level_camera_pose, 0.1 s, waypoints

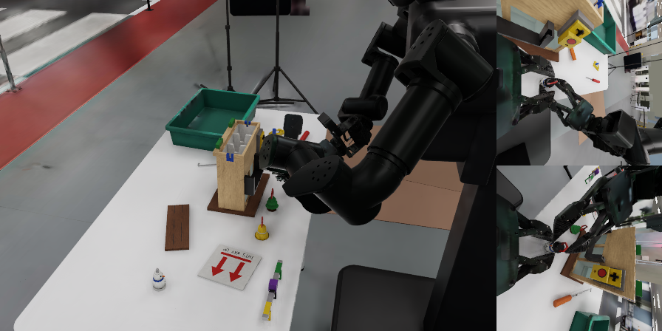R 139 816 1182, -77 57 -28, -34 0 94, 31. L 139 769 1177, 19 64 75, 97 0 -24, 37. Camera 837, 0 54 84, 100 0 0
R535704545423557472466500594031 L535692544519564575597500476037

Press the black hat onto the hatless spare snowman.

R535704546423557472466500594023 L535693544519564574597500475038
